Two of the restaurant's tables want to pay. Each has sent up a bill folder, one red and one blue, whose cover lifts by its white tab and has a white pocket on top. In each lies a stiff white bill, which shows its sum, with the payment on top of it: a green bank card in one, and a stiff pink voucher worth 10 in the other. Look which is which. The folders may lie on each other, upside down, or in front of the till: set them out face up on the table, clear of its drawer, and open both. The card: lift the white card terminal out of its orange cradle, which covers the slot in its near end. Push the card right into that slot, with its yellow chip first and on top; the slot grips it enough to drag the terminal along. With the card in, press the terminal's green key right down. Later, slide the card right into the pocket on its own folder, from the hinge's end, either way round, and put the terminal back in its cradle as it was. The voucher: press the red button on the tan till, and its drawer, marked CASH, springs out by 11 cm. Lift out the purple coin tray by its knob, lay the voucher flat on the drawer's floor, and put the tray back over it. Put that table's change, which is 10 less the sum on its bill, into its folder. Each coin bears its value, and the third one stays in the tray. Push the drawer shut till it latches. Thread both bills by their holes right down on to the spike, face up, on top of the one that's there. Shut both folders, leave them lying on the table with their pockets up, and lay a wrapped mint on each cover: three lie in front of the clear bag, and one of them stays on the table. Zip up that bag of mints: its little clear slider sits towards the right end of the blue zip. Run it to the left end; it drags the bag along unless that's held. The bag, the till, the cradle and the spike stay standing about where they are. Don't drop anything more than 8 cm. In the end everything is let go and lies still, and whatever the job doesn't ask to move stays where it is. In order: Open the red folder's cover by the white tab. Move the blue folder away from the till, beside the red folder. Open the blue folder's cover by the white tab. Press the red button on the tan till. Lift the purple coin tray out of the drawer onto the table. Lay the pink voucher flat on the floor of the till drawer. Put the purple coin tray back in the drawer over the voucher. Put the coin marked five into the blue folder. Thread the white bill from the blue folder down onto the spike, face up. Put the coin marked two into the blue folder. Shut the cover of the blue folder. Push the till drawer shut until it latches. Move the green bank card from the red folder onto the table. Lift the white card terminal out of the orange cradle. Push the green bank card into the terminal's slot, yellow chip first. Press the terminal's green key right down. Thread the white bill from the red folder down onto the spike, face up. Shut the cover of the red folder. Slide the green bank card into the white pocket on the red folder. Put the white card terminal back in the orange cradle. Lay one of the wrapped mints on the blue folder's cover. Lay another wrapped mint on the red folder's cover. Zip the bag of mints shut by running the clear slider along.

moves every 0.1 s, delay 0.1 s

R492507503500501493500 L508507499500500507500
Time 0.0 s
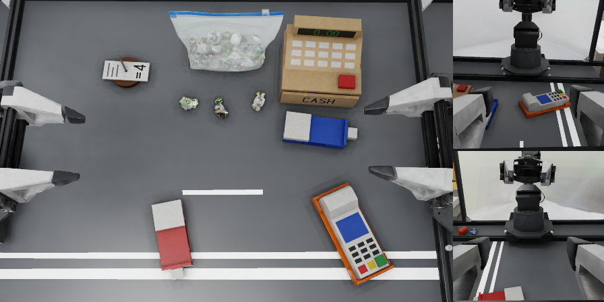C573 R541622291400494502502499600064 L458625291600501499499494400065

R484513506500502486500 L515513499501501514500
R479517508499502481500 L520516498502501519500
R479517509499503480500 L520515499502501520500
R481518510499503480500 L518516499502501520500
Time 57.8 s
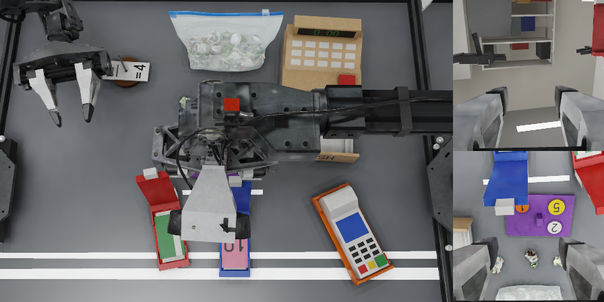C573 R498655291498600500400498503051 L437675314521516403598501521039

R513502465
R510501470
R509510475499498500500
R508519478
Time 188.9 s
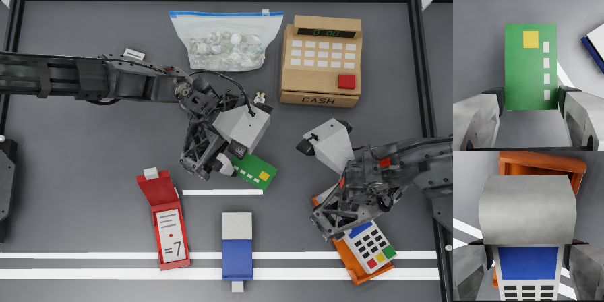C573 R552693278507599486583502556055 L507689302544585471447498415045

R494499499501490502490 L477478504500502498490
R492498499501487503490 L467489503500503499490
R492498499501485503490 L459492506500503499490
R494499499501490502490 L472491506
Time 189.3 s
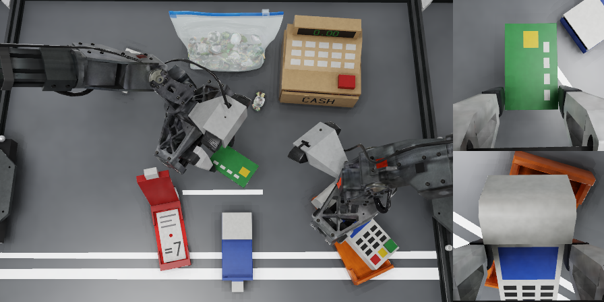C573 R551693279507599488574503567055 L498684303542585469444498417045

R493499499501487502490 L487501493499501499490
R492498500501482503490 L495512481499502500490
R491499499501478504490 L498510483
R490499499501477504490 L499506488
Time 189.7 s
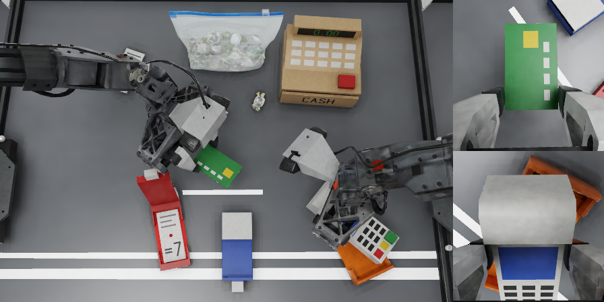C573 R550693279507599490560504580055 L493685302542585468443497418045

R489500499501477504490 L500501495
R489499499501477505490 L502497498500500499490
R489499499501478505490 L502497498
R488499499501478505490 L502497498
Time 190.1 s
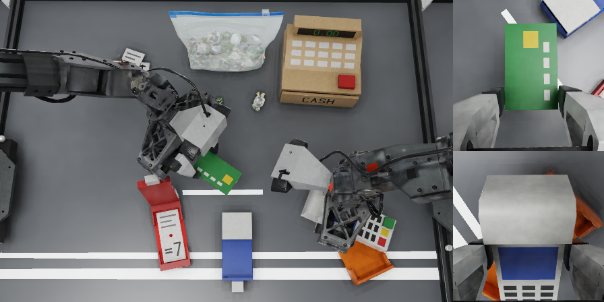C573 R548693280506600493535505593055 L493686300542585468443497418045

R489499499501477504490 L501498497
R489499500501477504490 L502497497
R489499500502477504490 L501497498
R488499499502477504490 L501497498
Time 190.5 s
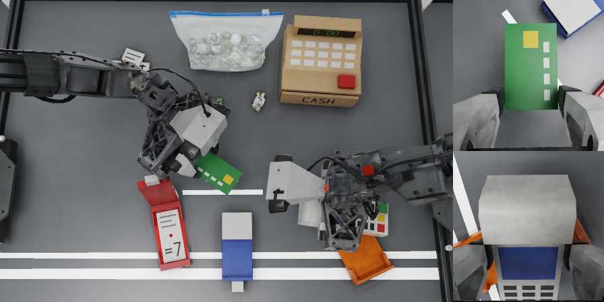C573 R546693281504600495511505599055 L493686300542585468443498418045

R488499498502477504490 L501497498
R487498498501477504490 L501497498
R488498499501477504490 L501497498
R488499499501477504490 L501498498
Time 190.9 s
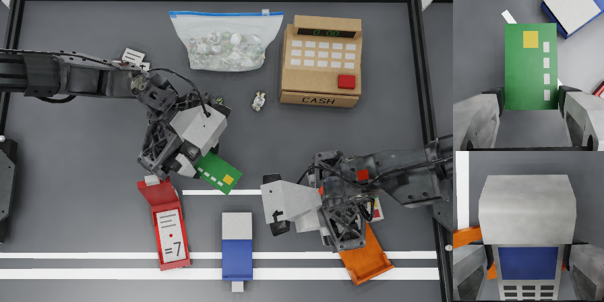C573 R543694281503600498479503598055 L493686300542585468443498418045

R488499500502478504490 L501498499
R488498499502478504490 L501498499
R489499499502477503490 L501498500
R488498498502477503490 L501498500
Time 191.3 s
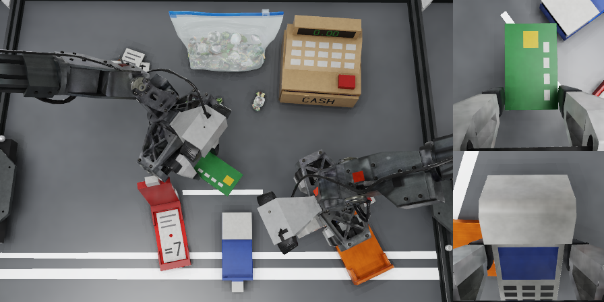C573 R541694282501600500453500588055 L493686300542585468443497418045

R488498499502477503490
R488498499502477503490 L501498500
R488499499502478503490
R488499498502478503490
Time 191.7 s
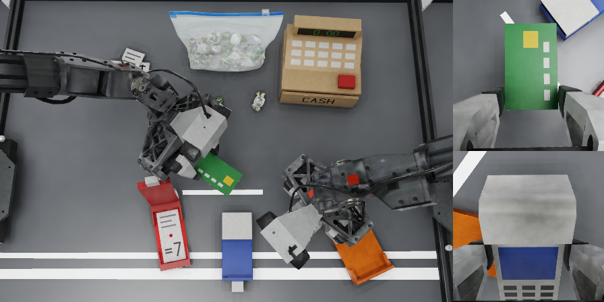C573 R539694283499600502433498574055 L493686300542585468442497418045

R488498498502477502490
R488498498502477502490 L501498500
R488498499503478502490 L500498502
R489498499503478502490
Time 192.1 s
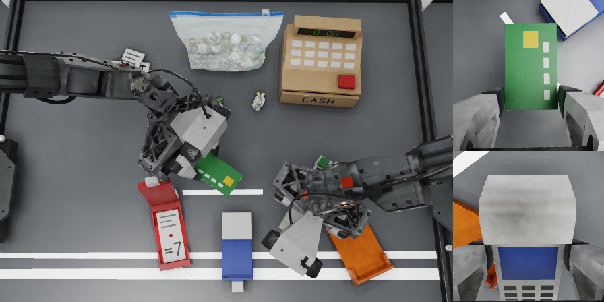C573 R536695284497600504413496549055 L493686299542585468442498418045

R489498498502477502490
R488498498502477503490
R488498498503477502490
R488498499503478502490
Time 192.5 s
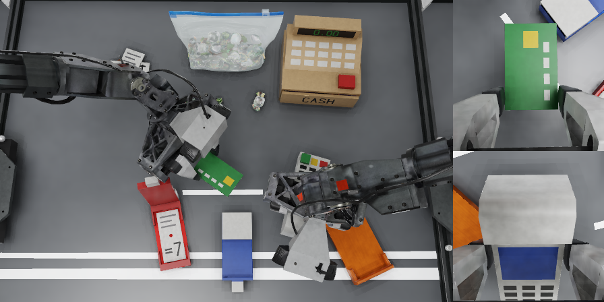C573 R534695284496600506403494523055 L493686299542585468442498418045

R489498498503477502490
R489498499503477502490
R488498498503478502490
R489498498503478501490
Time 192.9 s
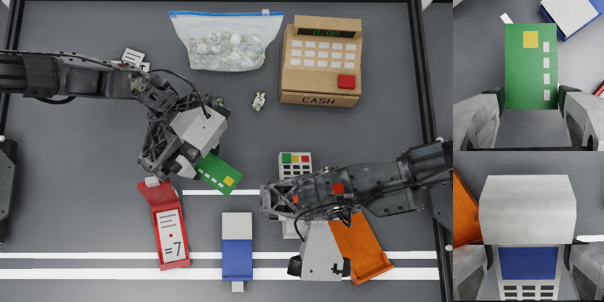C573 R531695285494599508400494498055 L493686299542585468442498418045

R489498498503477501490
R488497498503477501490
R489498499503478501490
R488498499503478502490
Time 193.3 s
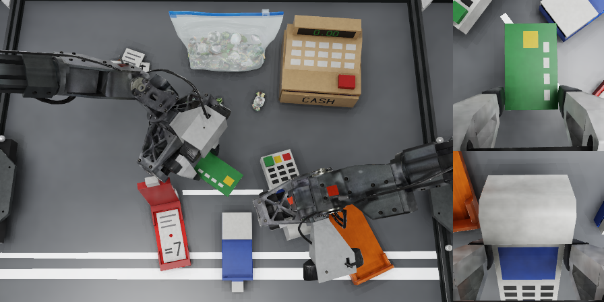C573 R529695286492599510405495470055 L493686299542585468442498418045

R489498499504477502490
R489498498504477502490
R489498498504477501490
R489498498503478501490
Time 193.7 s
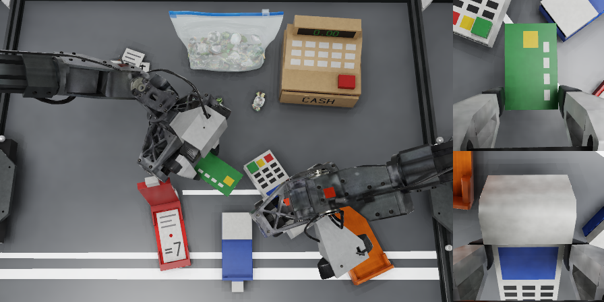C573 R526696286489599512419498442055 L493686299542585468442498418045

R491498498502486501490
R494497497501494501490
R497498497
R500499498
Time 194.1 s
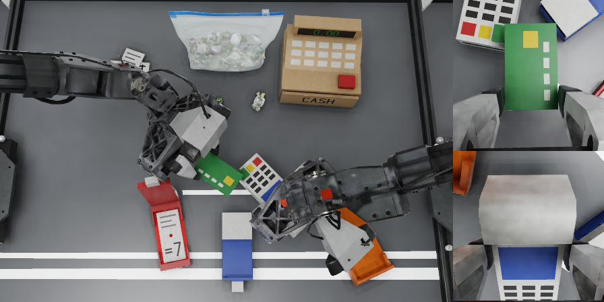C573 R524696286487598512428499431055 L493686299542585468442498418045

R500499497
R500499498
R501499498
R501499497
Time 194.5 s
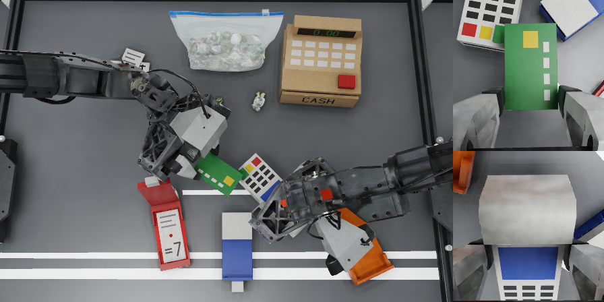C573 R524696286487598512428499430055 L493686299542585468442498418045

R501499497
R500499498
R500499498
R500499497
R501499498
R500499498
R501499498
R501499498
R501499498
R500499498
R501499498
R500499498
R501499499 L501503514501501500490
R501500500500500499490 L502506528
L502509538502500500490
L502512539
L501510529
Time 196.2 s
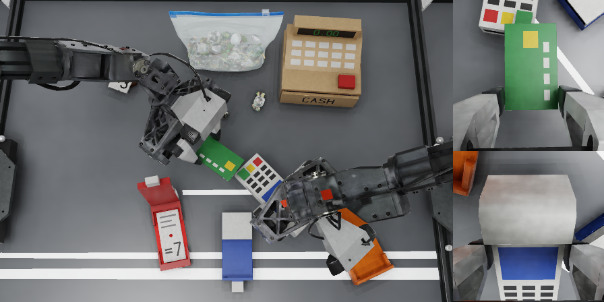C573 R525696287488599512428500430055 L494686308543585469442500419045

L501514518
L502516513
L503517509500501501490
L502516507
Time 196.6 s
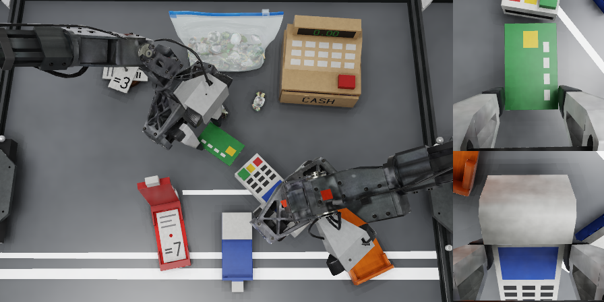C573 R525696287488599512428500430055 L494689314543585469441500419045

L503512503
L504510500
L504510496
L505510495
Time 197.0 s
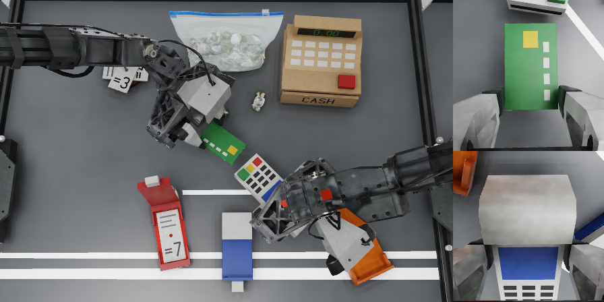C573 R524696286488599512428500430055 L495692315543585469441500419045

L504508494
L503507495
L502506497
L500506498
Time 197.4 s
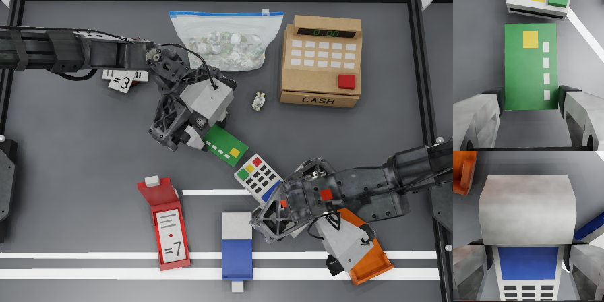C573 R524696286488599512428500430055 L496692314543585469441501419045

L500506499
L500505499
L500505500
L500506500
L500505499
L500505499
L500505499
L500506499
L500506500
L501503499
L501503499
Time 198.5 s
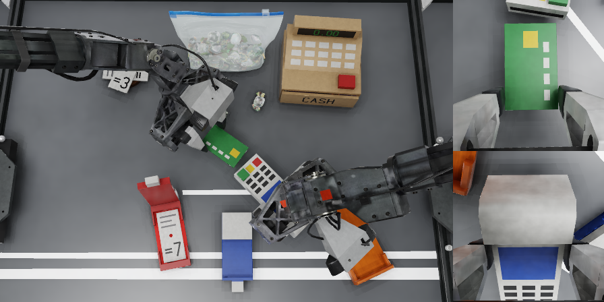C573 R524696286488599512428500430055 L496693314543585469441500419045

L500503499
L500503500
L501503500
L500503499
L500503500
L500503499
L501503499
L500503499
L503505495
L505506491499501500490
L506506491
L506504490
L505504493
L504506495
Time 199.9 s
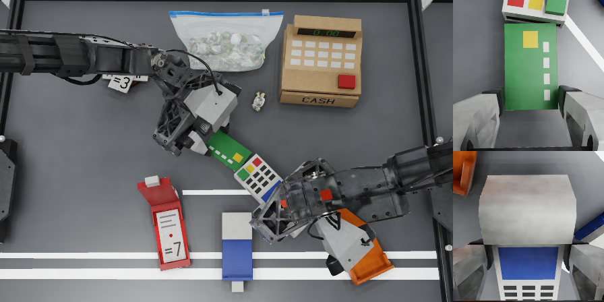C573 R524696286488599512428500430055 L498694312543585469441500419045

L502507494
L499509493
L499508493
L498510491
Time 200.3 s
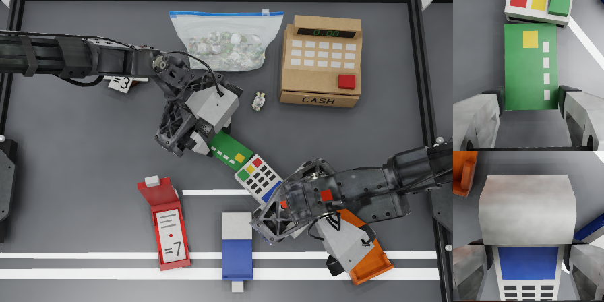C573 R524696286488599512428500430055 L498695312544585469441501419045

L497506491
L495504493500501501490
L493502492
L492499491
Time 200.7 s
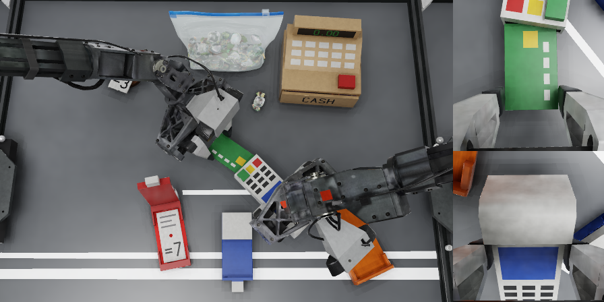C573 R524696286488599512428500430055 L499695311544584469441501419045

L493499493500502501490
L496499496500503501490
L499501498500508501490
L503503500500513501490
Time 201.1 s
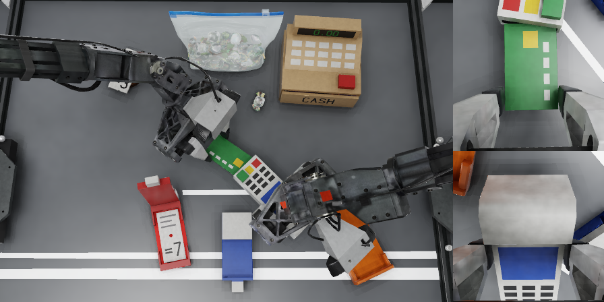C573 R524696286487598512429499430055 L498695310544584469440501420045

L506503500500513501490
R501501502 L507503499500511501490
L507503498500509501490
R501501502 L507503497500506501490
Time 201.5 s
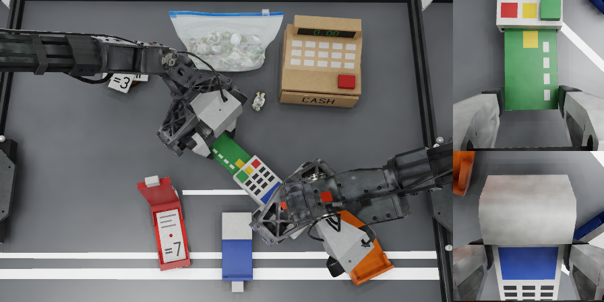C573 R524696286487598512429500429055 L500695310539585463430501428045

R501501502 L507503495500503501490
L507502494
L504503494
L502502496
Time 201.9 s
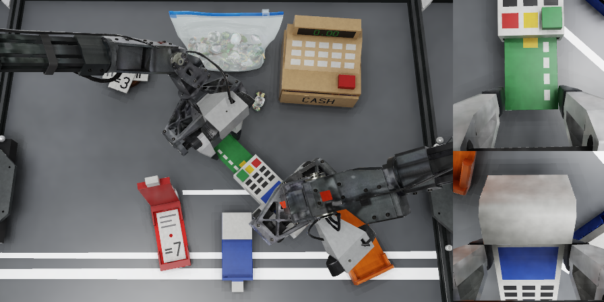C573 R524696286488598512429500430055 L502695310537585462428501431045

L500503497
L500503498
L501502498
L500502498
L501503498
L501503498
L500503498
L500502497
L500502498
L500503497
L500502498
L500502498
L500502498
L500502498
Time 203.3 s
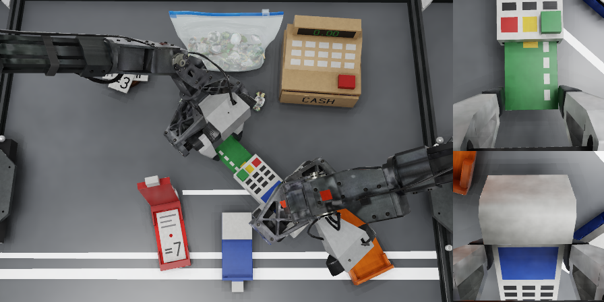C573 R524696286488598512429500430055 L502695309537585462428501431045

L500501498
L500502498
L500502498
L499502498
L504502494
L507501491
L508501488
L506501492
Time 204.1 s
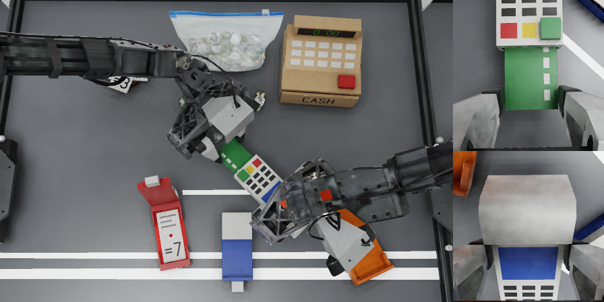C573 R524696286488599512429500430055 L503695308537585462428500431045

L507500490
R498499501 L509499488
R497498500 L509499487
R498499500 L508500487
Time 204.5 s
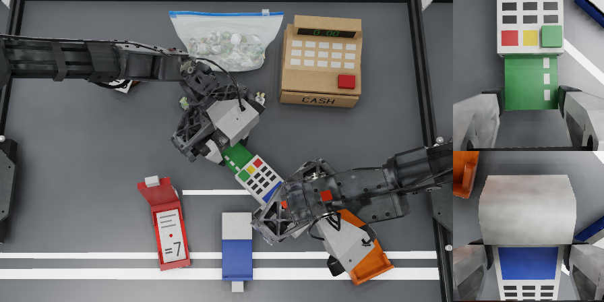C573 R525696286488599512429500430055 L505695307536585462428500431045

L507500489
L506500492
R498499500 L504499494
L502498495
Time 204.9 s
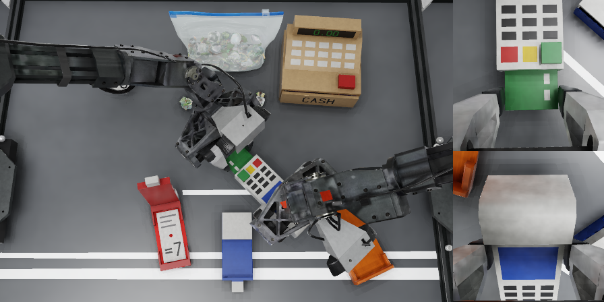C573 R525696286488599512429500430055 L507695305537585462428500431045

L501499495
L502500495
L502500495
L502500495
L502500495
L502499495
R499499499 L502500494
L502499495
L502500495
L501500495
L502499495
L502500495
L502500494
L502500495
L502499495
L502499495500500499514
L502500495499500499514
L502499495500500499512
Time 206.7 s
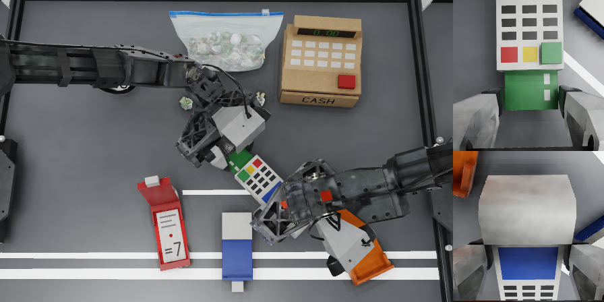C573 R524696286488599512429500430055 L507695304537585462428500431051

hold
L499500502
L499500503
L499500503
R502513500500499501490 L497492505
R503525499500500503490 L495482507500499499500
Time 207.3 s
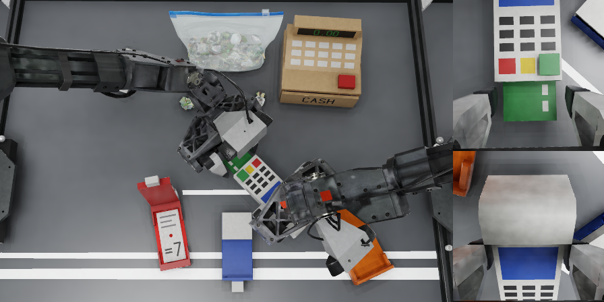C573 R524696286487598512429499430055 L508695303537585462427501431057

R505529500 L497489505500500500500
R506526501 L500498505500500502500
R506517501 L498506505500499503460
R507511500 L497509505500499502460
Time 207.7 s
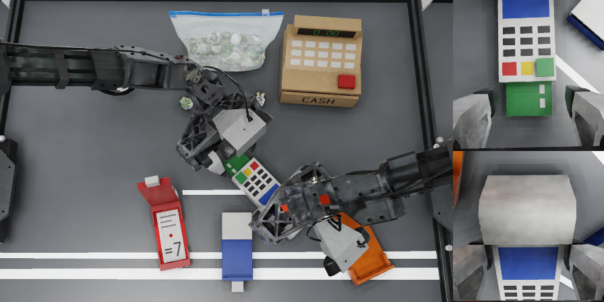C573 R523703286484598512429496430055 L507694303535586462427499432051

R505506500 L500505496497499498460
R504504500 L502501487493499494475
R504504500 L503502481491499493490
R504504500 L501504480490499493500
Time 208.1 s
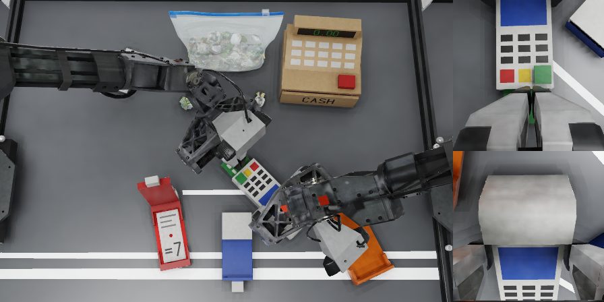C573 R523703286484598512429497430055 L508695300538582458427499431000

R504504500 L499508484493500496500
R504504499 L495513488496500499500
R504504500 L495515495
R503504500 L495515499
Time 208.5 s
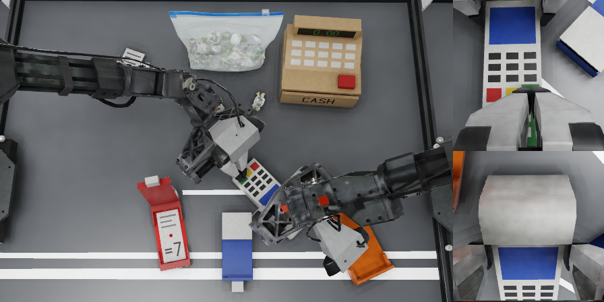C573 R523703286484598512429497430055 L508696296543577453428498431000

R504504500 L495513500
R503504500 L495513500
R502502500 L493515499
R502502500 L493516500
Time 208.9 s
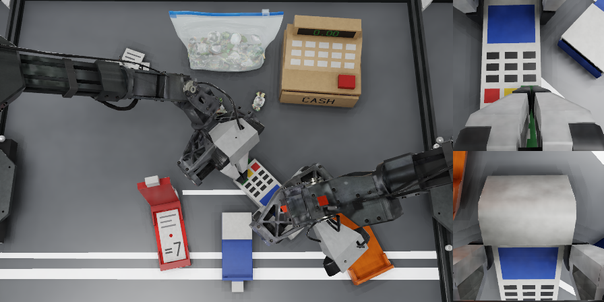C573 R524704286485598512428497430055 L509698296544576453428499431000

R502502499 L493516500
R502502500 L492516500500500503500
R502502500 L491516501500500504500
R502502500 L493513501500500503500
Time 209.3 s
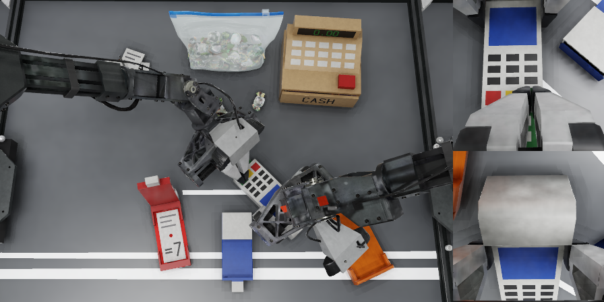C573 R524704286485598512428498430055 L509698296545575452428499430000

R501502500 L495510501501500502500
R501501499 L495510502
L496510501
L495510502
L495510502
L495510502
L495510502
L495510502
L495510502
L495510502
L495510502
L495510502
L495510502
L495510502
L495510502
L495510502
L495510502
L495510501
L495510502
L494514502
L493516502
L491519502500500504500
L490520502500500504500
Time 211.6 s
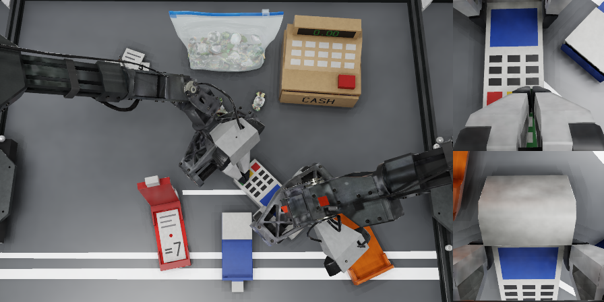C573 R524704286485598512429498430055 L510698296546575452428500430000

L490519502500500504500
L490519501501500504500
L492516501501501503500
L494513501
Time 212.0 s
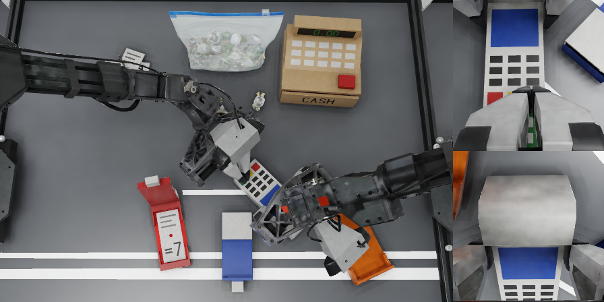C573 R524704286485598512429498430055 L510698296546575452428500430000

L494513502
L493514502501501503500
L494513501
L494513502
L493514502501500503500
L493514502501500503500
L493515502501501503500
L493515502501500503500
L493515501501500503500
L493515502501501503500
L493515502501501503500
L494514502
L494513502
L493514502
L493514502
L494514502
L493514502
L493514501
L494513501
L494514502
L493514501
L493514502
L493514502501500503500
L493514502
L494514502
L489500505
L486486508
L486486507
L481480515
L475477522501501501500
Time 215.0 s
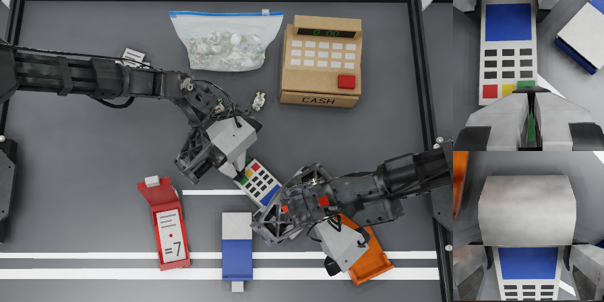C573 R524704286485598512429498430055 L507696296543577453427498431000

L479479521
L485472511504502501500
L489465498506505502500
L491457492508507502500
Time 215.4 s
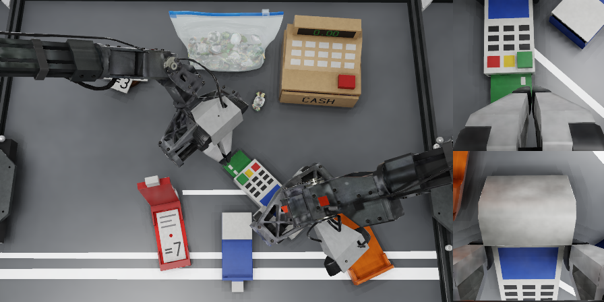C573 R524704286485598512429498430055 L501690302541579454427498432000

L495464491506507500500
L496463492507507500500
L494459492508507502500
L493454490509508502500
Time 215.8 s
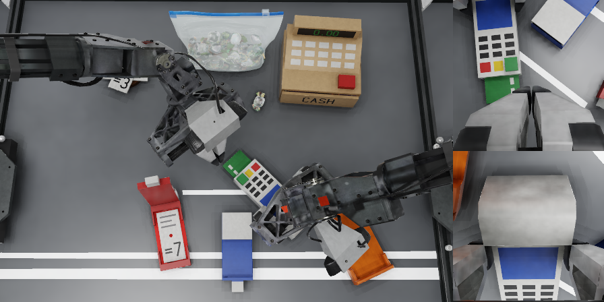C573 R524704286485598512429498430055 L498679299534584458422500437000

L495463492507506501500
L493465490507507501540
L490463489508507502540
L488457485509509503538
